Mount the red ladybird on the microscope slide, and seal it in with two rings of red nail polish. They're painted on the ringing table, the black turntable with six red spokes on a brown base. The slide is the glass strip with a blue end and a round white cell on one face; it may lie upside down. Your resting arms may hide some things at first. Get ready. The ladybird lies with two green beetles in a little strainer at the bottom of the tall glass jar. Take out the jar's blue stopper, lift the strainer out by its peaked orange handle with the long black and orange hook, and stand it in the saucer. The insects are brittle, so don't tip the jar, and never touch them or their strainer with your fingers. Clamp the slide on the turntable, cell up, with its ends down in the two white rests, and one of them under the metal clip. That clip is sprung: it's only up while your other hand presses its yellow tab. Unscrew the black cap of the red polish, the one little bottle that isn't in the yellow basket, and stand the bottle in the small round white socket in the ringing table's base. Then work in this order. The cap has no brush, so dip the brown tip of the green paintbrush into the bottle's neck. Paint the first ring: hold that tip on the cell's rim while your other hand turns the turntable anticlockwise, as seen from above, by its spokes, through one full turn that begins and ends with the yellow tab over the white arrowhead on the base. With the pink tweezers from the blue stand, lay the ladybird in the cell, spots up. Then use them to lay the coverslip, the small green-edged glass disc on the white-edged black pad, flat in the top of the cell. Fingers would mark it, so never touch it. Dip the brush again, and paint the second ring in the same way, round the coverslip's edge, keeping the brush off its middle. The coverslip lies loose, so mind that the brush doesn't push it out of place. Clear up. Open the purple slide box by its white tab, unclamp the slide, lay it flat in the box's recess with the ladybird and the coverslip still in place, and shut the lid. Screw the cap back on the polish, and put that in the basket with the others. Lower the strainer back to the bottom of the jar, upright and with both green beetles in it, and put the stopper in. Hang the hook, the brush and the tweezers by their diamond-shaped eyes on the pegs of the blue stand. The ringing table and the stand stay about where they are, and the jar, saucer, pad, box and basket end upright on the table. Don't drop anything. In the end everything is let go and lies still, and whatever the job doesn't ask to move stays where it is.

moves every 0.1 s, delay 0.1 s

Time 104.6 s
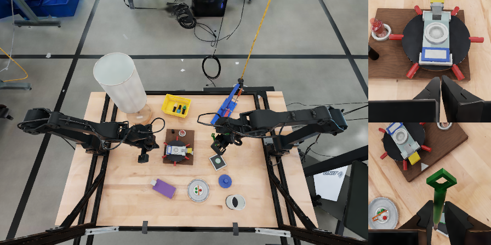C565 R529686314453588506555525580010 L466709312564577498498499400000

R481499513507495506492
R475499517509493509492
R468499522512491511492
R468501522512491511492
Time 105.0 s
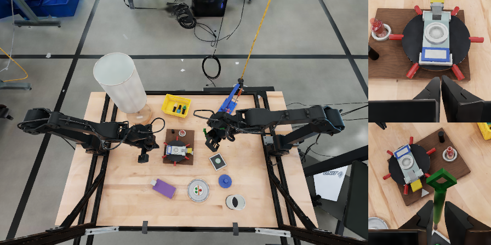C565 R520686320442581511544520587010 L466709312564577498498499400000

R479502515508494507492
R479503515508494508492
R473504518509493510492
R478504515508494508492
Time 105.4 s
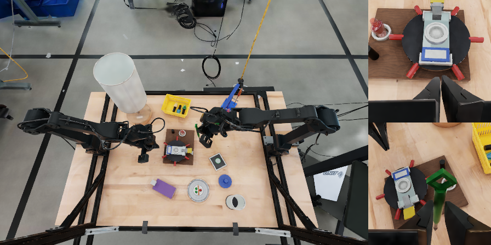C565 R510687328431571514534513593010 L466709312564577498498499400000

R481506512507495506492
R481507512507495506492
R481506513507494507492
R486505510505496505492
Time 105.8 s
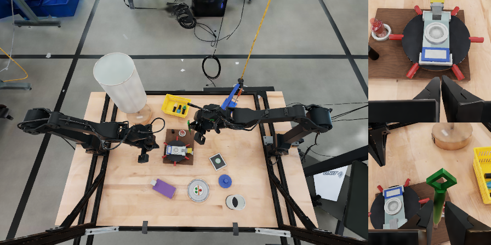C565 R503690333424563516526507596010 L466709312564577498498499400000

R489506507504497504492
R491505506503498503492
R492505506503498502492
R493503505503498502492
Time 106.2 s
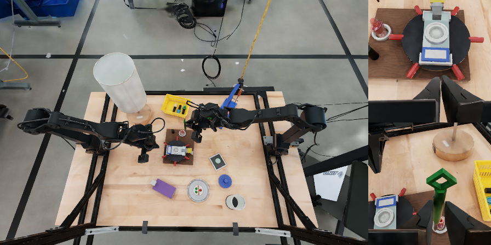C565 R499692335421559516522504597010 L466709312564577498498499400000

R495503503502498502492
R496502503
R496502502501499501492
R495501503502499502492
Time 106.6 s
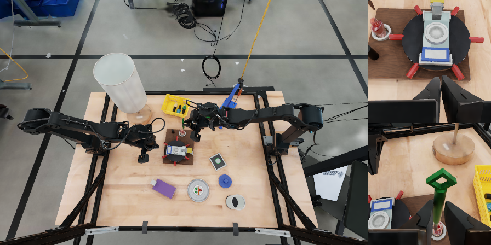C565 R497693336419557515520502598010 L466709312564577498498499400000

R496503503
R498502502501499501492
hold
hold
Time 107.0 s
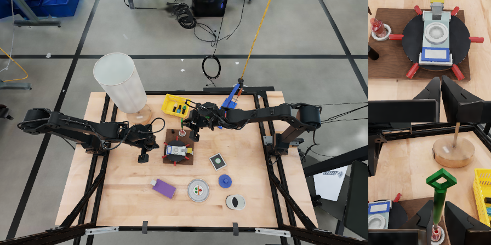C565 R496693337418555515519501598010 L466709312564577498498499400000

hold
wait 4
R499504501
R499508501501501500492
R500509501
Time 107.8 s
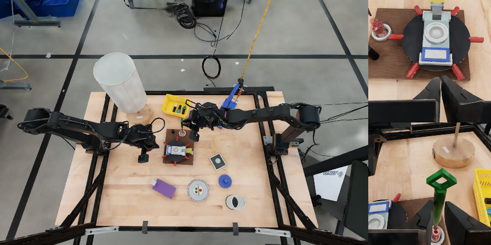C565 R496695337418555515519501598010 L466709312564577498498499400000

R500507500
R500504500
R500504500
R500504501
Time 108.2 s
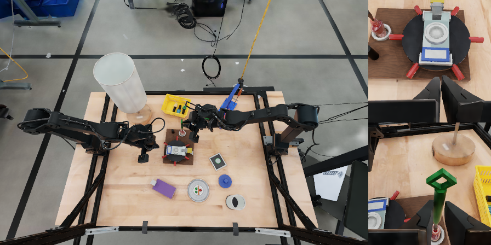C565 R496697337418555516519500598010 L466709312564577498498499400000

R500504500
R500504500
R500505500
R500505500
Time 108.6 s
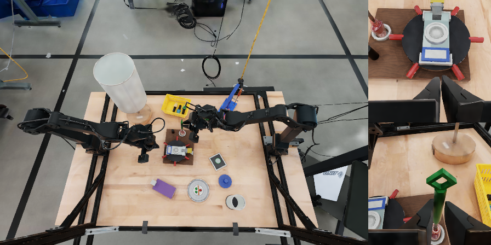C565 R496699337418555516519500598010 L466709312564577498498499400000

R500502500
hold
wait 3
R500499501501501500492
R499492491
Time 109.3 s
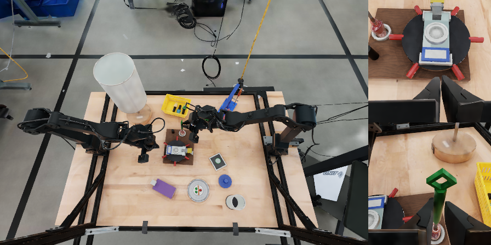C565 R496699338418555517520500598009 L466709312564577498498499400000

R498484481
R496484471
R495489467499500500492
R495491466
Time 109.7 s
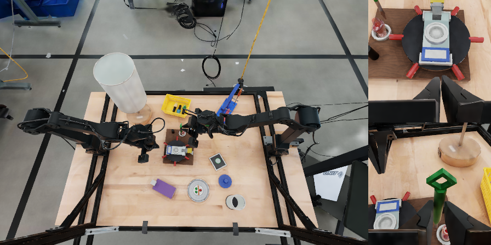C565 R494694327418555517520499598010 L466709312564577498498499400000

R497494479
R498495483499500500492
R497494482
R497494480
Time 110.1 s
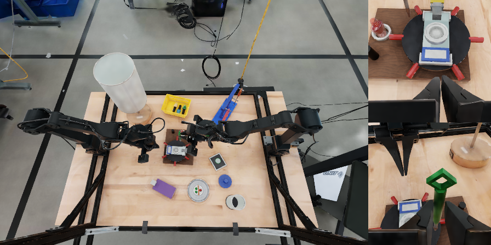C565 R493692318419556516519500598010 L466709312564577498498499400000

R498496485
R499497488
R499497491
R498501493
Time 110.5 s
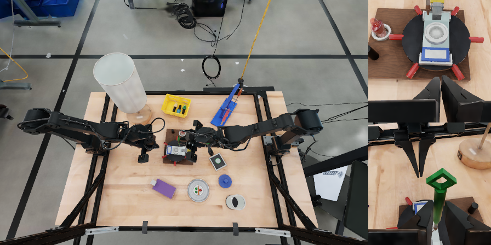C565 R492690313418556516519500598010 L466709312564577498498499400000

R499503495500499500492
R499505497
R499504498
R500504497
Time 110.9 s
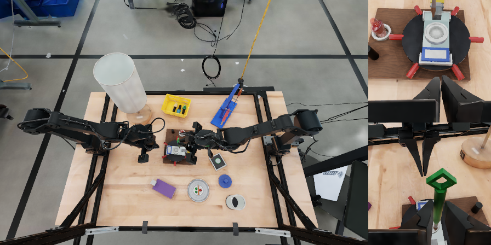C565 R492692312418556516519500598010 L466709312564577498498499400000

R500504497
R500503498
hold
hold
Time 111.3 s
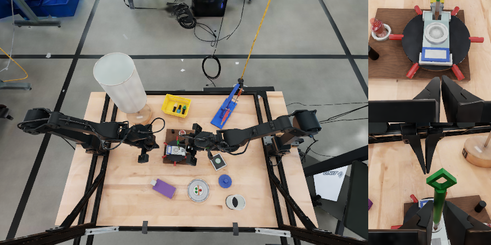C565 R492693311418556516518499598010 L466709312564577498498499400000

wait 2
R500503500
R500504500
R500504500
R500504500499501501492
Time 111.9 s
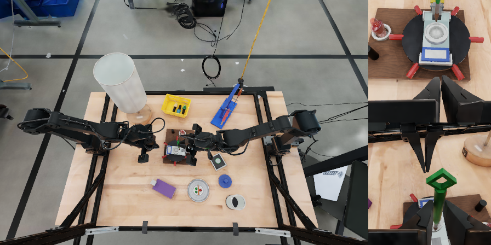C565 R492694311418556516518499598010 L466709312564577498498499400000

R500505500
R500504501
hold
hold
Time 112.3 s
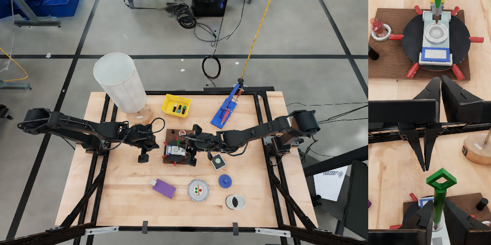C565 R492696311418555516520501598010 L466709312564577498498499400000

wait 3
L512497508501505502500
R500499500 L525495516502510504500
L520495513501508503500
L519500512501509503500
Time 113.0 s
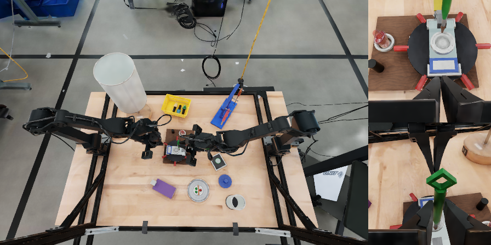C565 R492696311418555516520501598010 L473708316561579493488500401000

L525504516501511504500
L529504519502512504500
L528510517502511505500
L528515517501511505500
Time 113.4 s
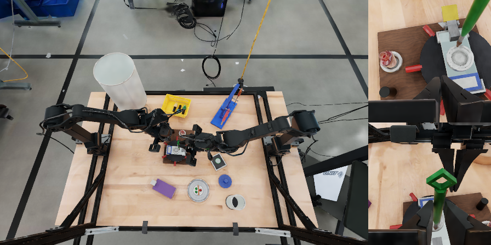C565 R492696311418555516520501598010 L483711323555583486474500403000

L528517517501512504500
L516510511501507502500
L514514505501504502500
L518521503500504502500
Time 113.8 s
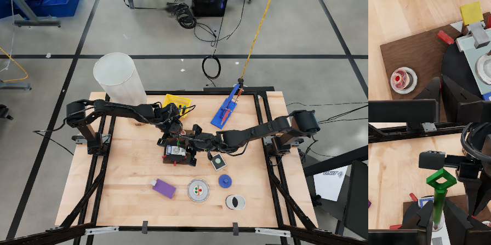C565 R492696311418555516520501598010 L490717327549585481464500407000

L514522502
L505517500
L492509501500497500500
L484504504500495500500
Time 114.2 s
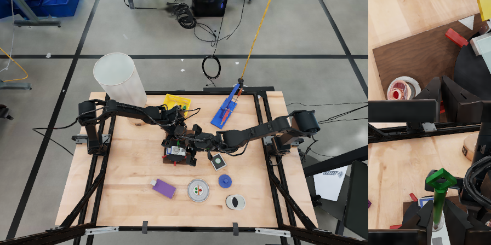C565 R492696311418555516520501598010 L493724327548585479461500408000

L479502504500494500500
L480501502500493500500
L480500499500493500500
L480501497500493500500
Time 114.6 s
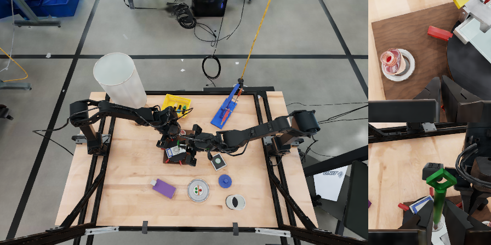C565 R492696311418555516520501598010 L484724329549586484470500405000

L480501494500493500500
L481501493499493500500
L483500490499493500500
L484500488499493500500
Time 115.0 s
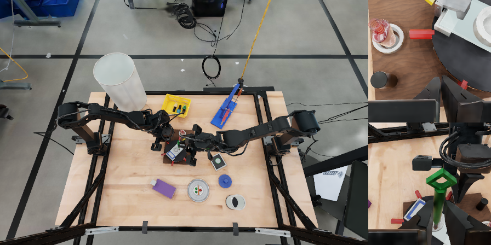C565 R492695311418555516520501598010 L477724325551585488479499402000

L485500485500493500500
L486501485500493500500
L489501483500493500500
L492500482499493500500
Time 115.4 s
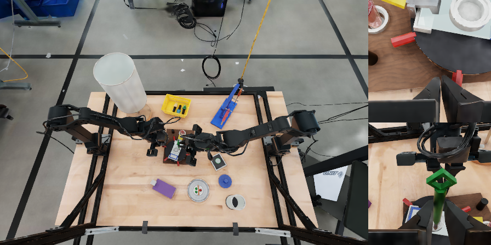C565 R492695311418555516520501598010 L471724319551586493488500401000

L494500481499492500500
L495499481499492500500
L498500480500493500500
L500500480500493500500
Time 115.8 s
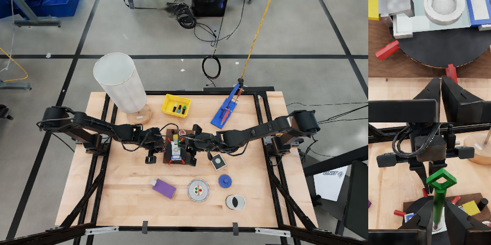C565 R492695311418555516520501598010 L469724311551586498498499400000

L503500480499493500500
L506499480499493499500
L509499481499493500500
L510499482500493500500
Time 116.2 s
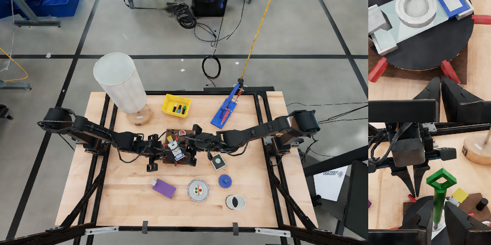C565 R492695311418555516520501598010 L471724303552586503507499400000

L513499484500493500500
L514499485500493500500
L509499491499495500500
L509499494499496500500
